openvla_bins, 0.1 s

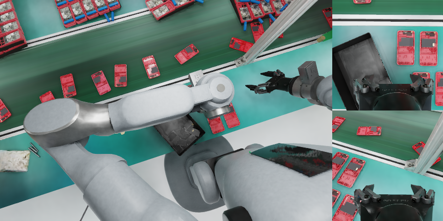R 388 -137 733, -35 -29 89, 79 -60 12, 90. L 109 -6 711, -2 11 99, 95 -32 6, 89. Camera 805, 0 -19 -98

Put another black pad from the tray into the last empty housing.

128 128 128 128 128 128 225 128 132 126 129 127 128 226
